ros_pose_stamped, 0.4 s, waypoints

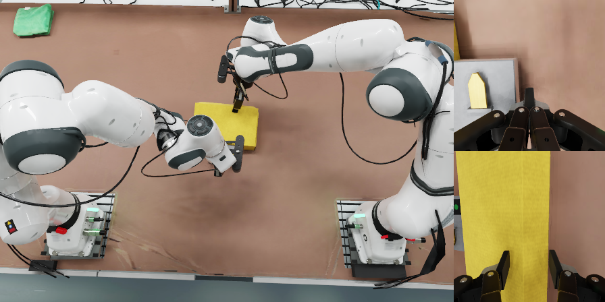R 418 -30 87, -32 20 -93, 94 -8 -34, 50. L 190 10 30, -2 -18 -98, -99 12 0, 0. Camera -142 -15 1094, 35 1 -94, 2 -100 -1
right_pose: {position: {x: 0.4183, y: -0.0305, z: 0.0868}, orientation: {x: -0.734, y: -0.653, z: 0.054, w: 0.181}}
right_gripper: {position: 0.0495}
left_pose: {position: {x: 0.1902, y: 0.0098, z: 0.0302}, orientation: {x: 0.663, y: -0.744, z: 0.059, w: 0.068}}
left_gripper: {position: 0.0000}

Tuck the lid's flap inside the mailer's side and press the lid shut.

right_pose: {position: {x: 0.3973, y: -0.0276, z: 0.0898}, orientation: {x: -0.736, y: -0.657, z: 0.032, w: 0.159}}
right_gripper: {position: 0.0496}
left_pose: {position: {x: 0.1910, y: 0.0117, z: 0.0324}, orientation: {x: 0.663, y: -0.743, z: 0.060, w: 0.068}}
